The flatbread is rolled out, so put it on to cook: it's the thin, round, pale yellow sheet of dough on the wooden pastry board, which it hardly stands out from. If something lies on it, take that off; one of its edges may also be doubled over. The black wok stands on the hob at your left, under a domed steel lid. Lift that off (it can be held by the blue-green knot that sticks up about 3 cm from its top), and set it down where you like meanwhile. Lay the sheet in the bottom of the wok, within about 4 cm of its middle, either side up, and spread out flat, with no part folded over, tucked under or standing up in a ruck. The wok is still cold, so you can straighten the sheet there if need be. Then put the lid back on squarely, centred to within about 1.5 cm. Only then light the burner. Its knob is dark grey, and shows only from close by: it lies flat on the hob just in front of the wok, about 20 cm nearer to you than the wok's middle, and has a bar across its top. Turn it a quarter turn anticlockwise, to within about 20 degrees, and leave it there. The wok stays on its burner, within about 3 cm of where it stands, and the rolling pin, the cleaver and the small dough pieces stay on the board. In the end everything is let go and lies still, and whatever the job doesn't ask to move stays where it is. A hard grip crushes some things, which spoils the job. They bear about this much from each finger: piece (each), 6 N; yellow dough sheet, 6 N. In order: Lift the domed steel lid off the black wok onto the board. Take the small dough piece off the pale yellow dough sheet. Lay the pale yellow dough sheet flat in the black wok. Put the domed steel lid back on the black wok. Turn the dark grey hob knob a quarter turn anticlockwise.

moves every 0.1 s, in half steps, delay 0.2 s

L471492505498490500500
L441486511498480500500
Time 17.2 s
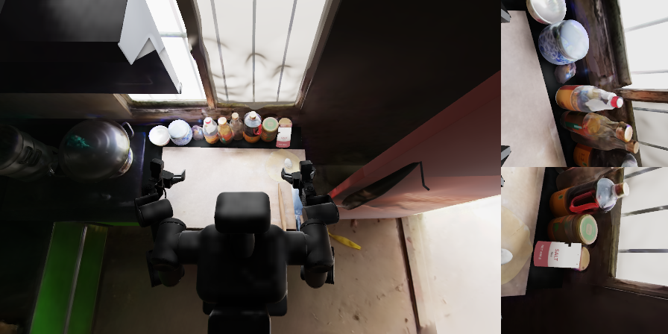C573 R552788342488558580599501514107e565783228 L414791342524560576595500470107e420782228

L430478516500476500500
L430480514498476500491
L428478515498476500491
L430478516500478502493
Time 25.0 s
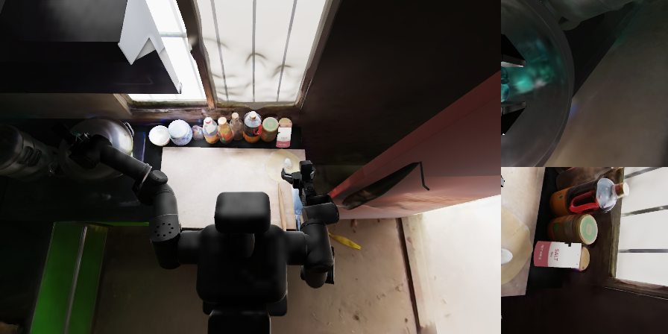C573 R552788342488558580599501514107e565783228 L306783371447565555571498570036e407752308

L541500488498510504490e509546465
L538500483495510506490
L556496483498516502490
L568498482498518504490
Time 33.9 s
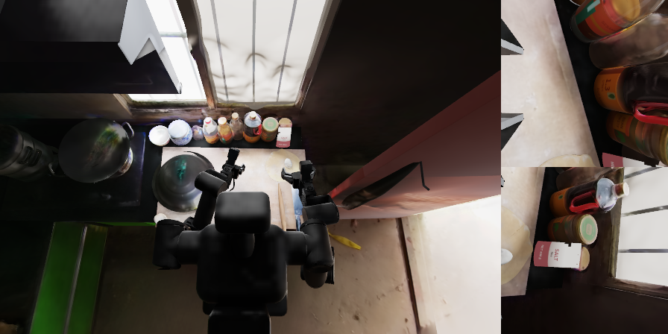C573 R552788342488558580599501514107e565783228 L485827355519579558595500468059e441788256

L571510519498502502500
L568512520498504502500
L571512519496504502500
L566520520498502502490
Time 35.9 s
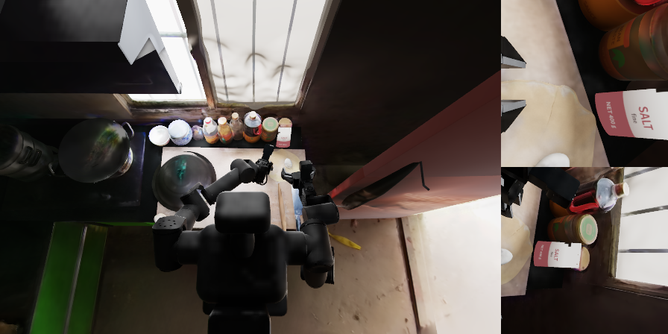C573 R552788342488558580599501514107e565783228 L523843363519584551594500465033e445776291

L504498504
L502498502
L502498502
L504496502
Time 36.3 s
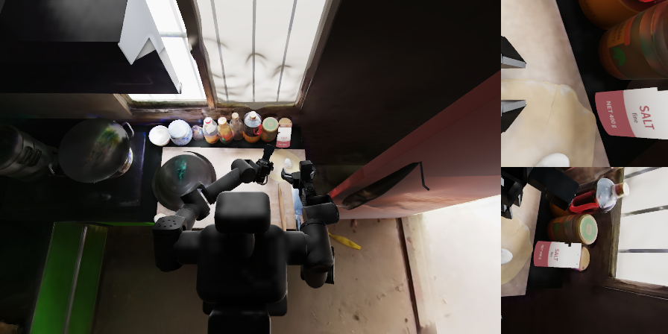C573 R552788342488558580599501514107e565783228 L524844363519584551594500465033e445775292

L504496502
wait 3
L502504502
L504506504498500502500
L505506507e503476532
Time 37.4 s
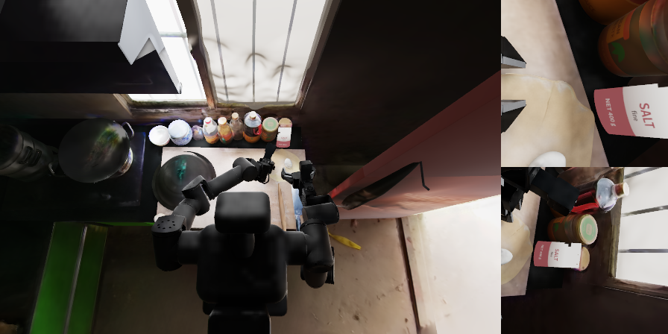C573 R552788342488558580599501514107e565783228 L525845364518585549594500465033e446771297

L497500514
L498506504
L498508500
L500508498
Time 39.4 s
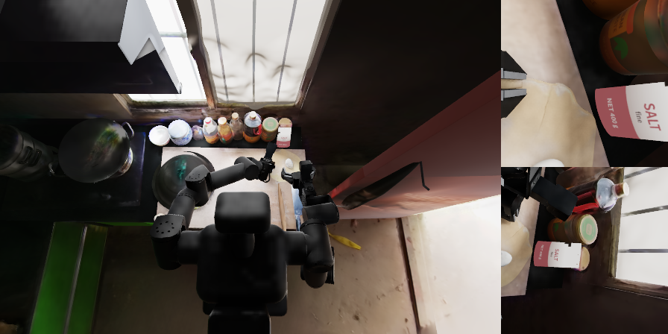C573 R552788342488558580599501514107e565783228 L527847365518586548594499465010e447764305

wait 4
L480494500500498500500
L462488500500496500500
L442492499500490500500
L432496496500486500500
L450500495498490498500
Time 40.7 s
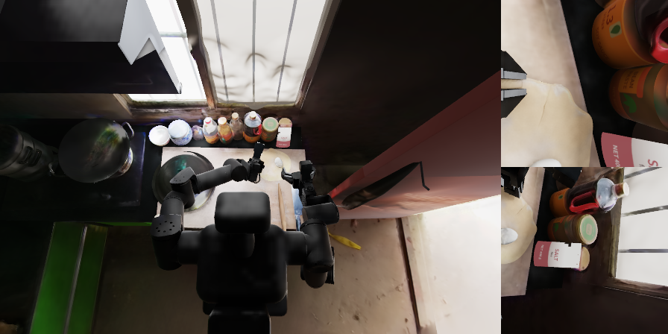C573 R552788342488558580599501514107e565783228 L509845364512585550597500475010e431767302

L444498475500480498500
L452504477498484498500
L454504472498482498500
L449498465500474498500
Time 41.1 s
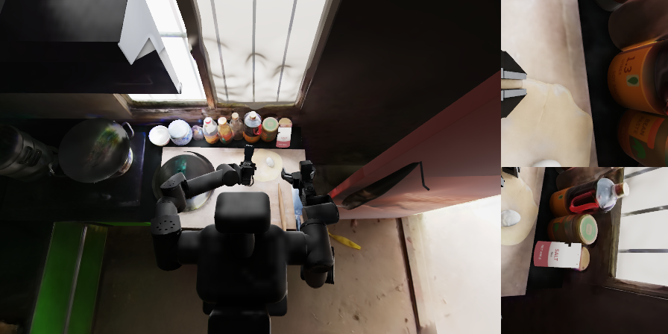C573 R552788342488558580599501514107e565783228 L498845361506586551599501487010e422769297

L457504468498480498500
L461506462498480498500
L454500456500472500500e477526446
L464504460498478500500e484522452
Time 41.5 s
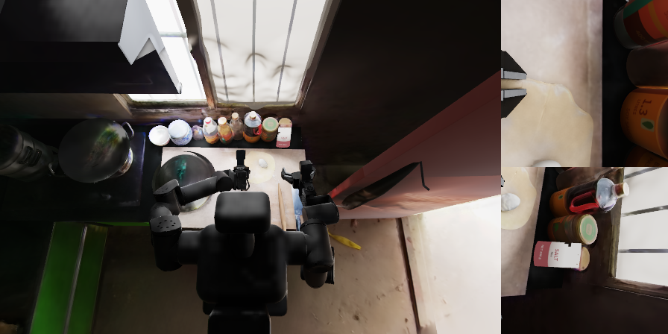C573 R552788342488558580599501514107e565783228 L489845355499585552600500502010e415772291

L468506453496476498500
L461502446498470498500
L472506453498478498500
L474506451498478498500
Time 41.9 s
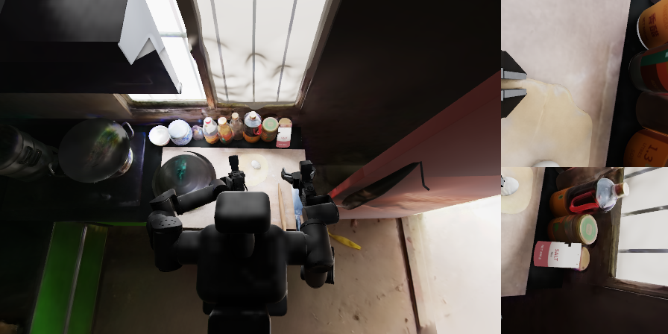C573 R552788342488558580599501514107e565783228 L480845347489585551598500520010e412776282

L467500443500470498500
L477504450498478500500
L483506448496480500500e505518446
L481502450500476498500e508520438
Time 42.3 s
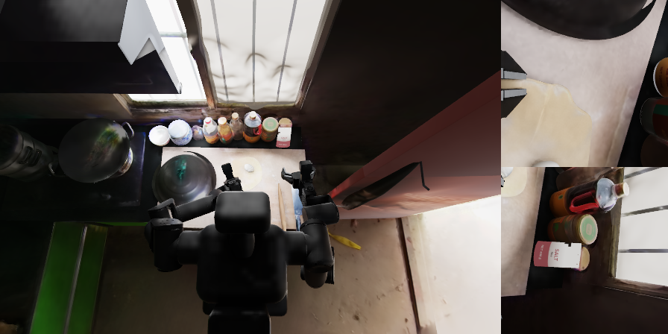C573 R552788342488558580599501514107e565783228 L474845337480585548593500537010e410779273

L485506444496476496500
L493506465496486498500
L498502476500490498500
L496502474500488498500
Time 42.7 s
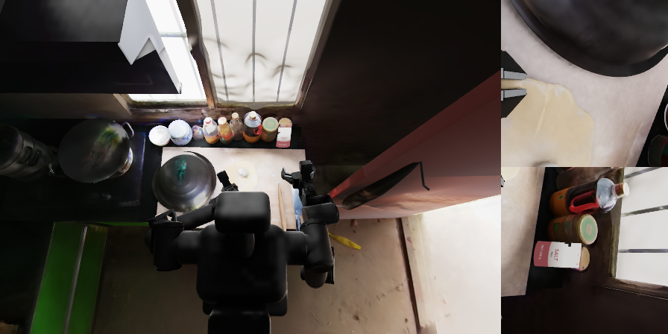C573 R552788342488558580599501514107e565783228 L469846328473585545586501550010e410781264

L497504472498490498500e520514442
L496506474496490498500
L498504478498492498500
L500502482498494498500
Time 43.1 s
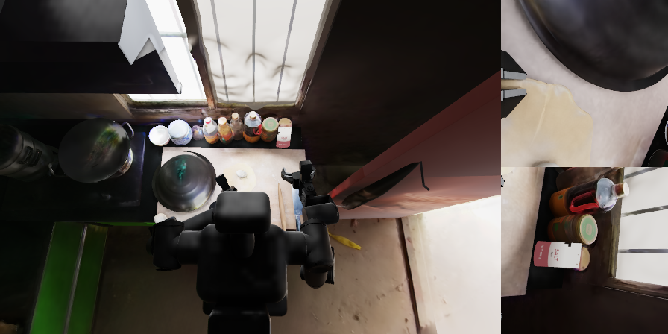C573 R552788342488558580599501514107e565783228 L468846324471585543583500556010e412783257

L499502486498494498500e517506467
L499502488498494498500e517506467
L501502484498492498500
L501502486500494500500
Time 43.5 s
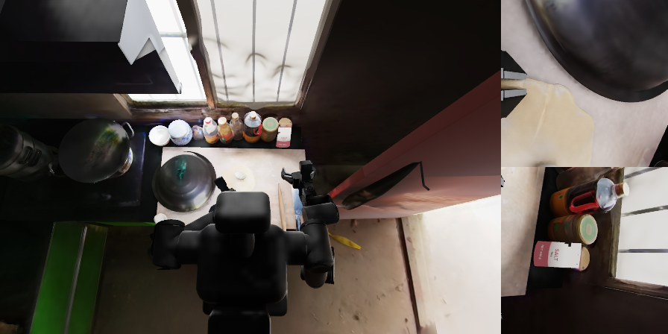C573 R552788342488558580599501514107e565783228 L467846322469585542581500559010e414784251

L501502492
L500502496498498498519e512502481
L500500498498498498519e512502483
L502500496500498498512
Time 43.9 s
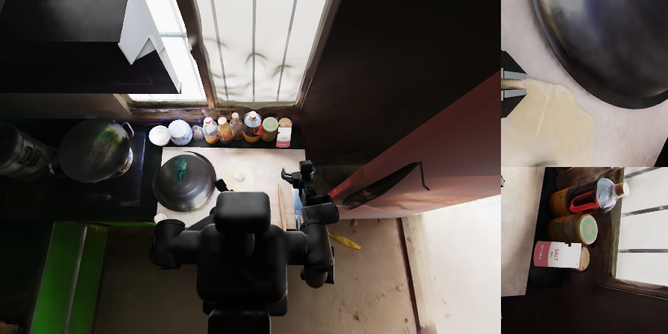C573 R552788342488558580599501514107e565783228 L467847320468585541579500561013e416785248

hold
hold
hold
hold
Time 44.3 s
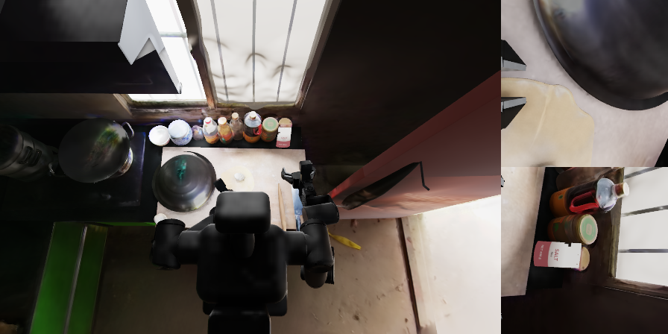C573 R552788342488558580599501514107e565783228 L467847320468585541579500561027e416785246

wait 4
L502490502498516500500
L502480502494532501500
L497474508496538502500
L499474512498538502500e463486505
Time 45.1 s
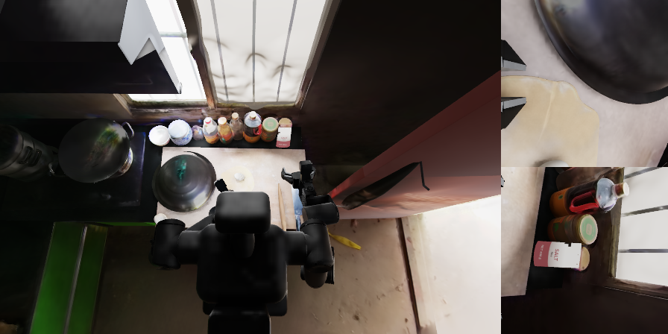C573 R552788342488558580599501514107e565783228 L468846319472587541584501555027e414784246

L501476512498538502500e472488503
L501480508496534502500
L501482514496536502500
L504484520498538502500
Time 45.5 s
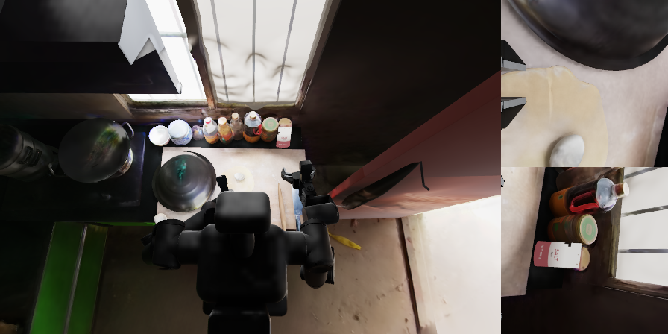C573 R552788342488558580599501514107e565783228 L469841320484588544596502529027e406781249

L504486524498538502506
L508488523496538502506e485488537
L508488527498536502507e490490537
L510490527498536502505
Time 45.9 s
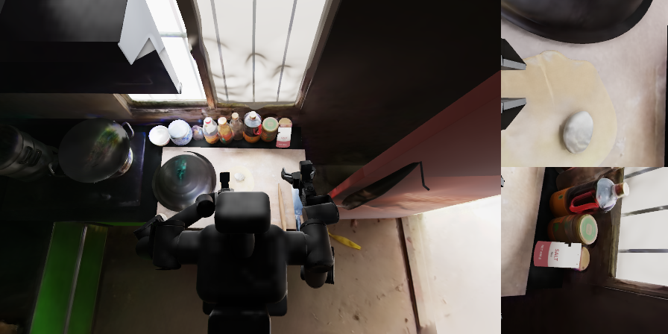C573 R552788342488558580599501514107e565783228 L471839322496590543600503501030e400778257

L507492529498536504506
L507494529498536504500
L508494527498538502505
L508492527496538502500
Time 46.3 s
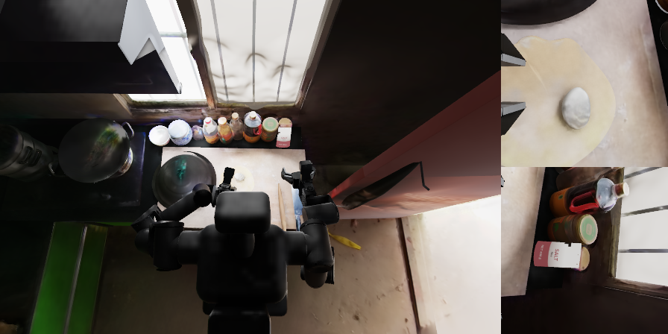C573 R552788342488558580599501514107e565783228 L474838326508591540597503474038e399775266

L507492529496536504505
L509492531498536502500
L512494527498538502505
L510494527498538504500
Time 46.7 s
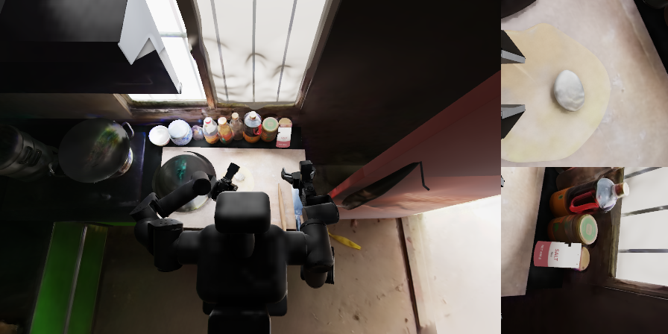C573 R552788342488558580599501514107e565783228 L477837330518593532585502448043e398771277

L512494527498536502505e511476553
L514494527498536502500
L510496523499536508500
L506496521501536514500
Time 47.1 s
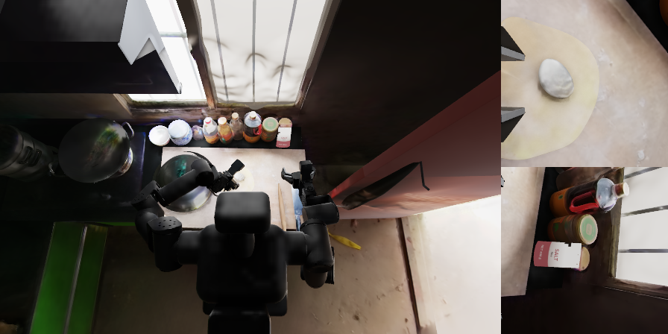C573 R552788342488558580599501514107e565783228 L479837334525594523568499427048e400766288

L506496517499536514500
L508496519499536514500
L506496519501536516500e526442567
L506496519501536516500e528438565
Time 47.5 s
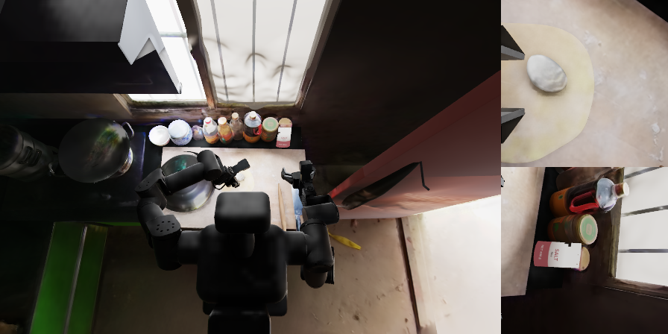C573 R552788342488558580599501514107e565783228 L481837336523596514546502411049e404760299

L502498524502536516505
L504498522501536514505
L506498517501538514505
L504498520501538514500
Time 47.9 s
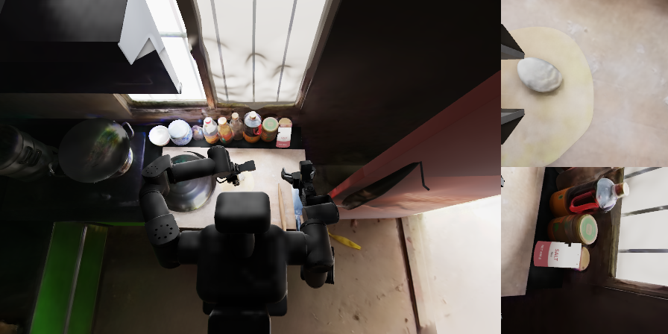C573 R552788342488558580599501514107e565783228 L483838339516599507522503402052e411749311

L502500516501534514500
L500500518501528514500
L503500512501522510500
L503500514501522508500
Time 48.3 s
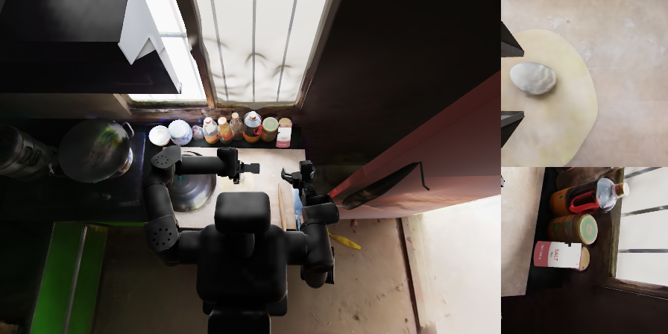C573 R552788342488558580599501514107e565783228 L484838341508600502496502400055e418740318

L501502510499526510500
L501500512501524510500
L499498510501512506500
L497498508
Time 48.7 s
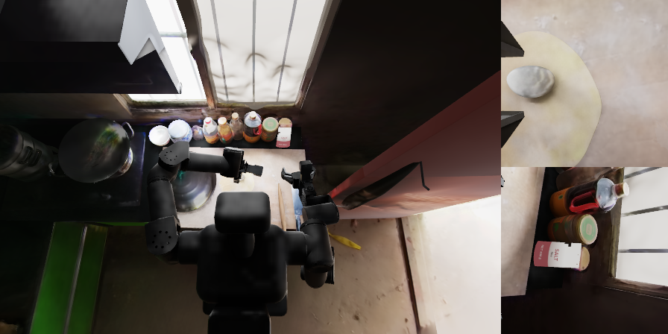C573 R552788342488558580599501514107e565783228 L485838342502600500479501402055e424735321

L498500504
hold
hold
L500518500
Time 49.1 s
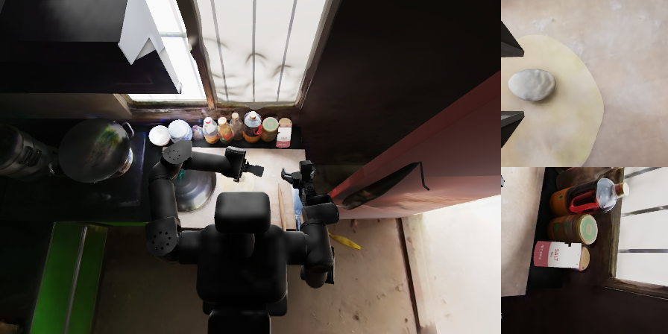C573 R552788342488558580599501514107e565783228 L485838343500600501476501403055e426734322

L502530500
L502534496
L502520496
L500518496
L502518498
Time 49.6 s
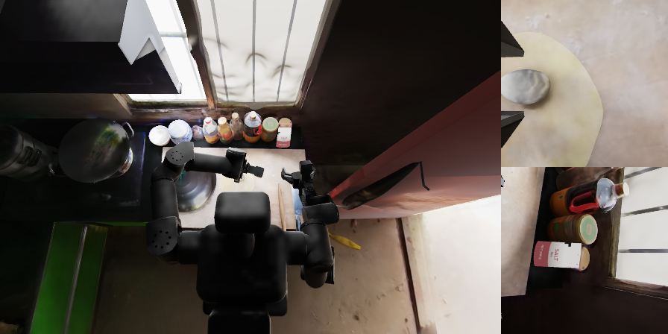C573 R552788342488558580599501514107e565783228 L486843344500600501476501403055e427736322

L500518498e499524492
L502514498e497524492
L501514494
L498512498
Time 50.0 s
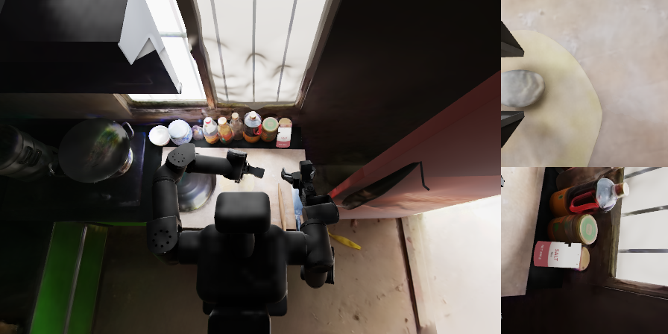C573 R552788342488558580599501514107e565783228 L486846344500600501475501403055e428739321

L500512500498500500500
L502512498
L500508498
L500504498500502500495
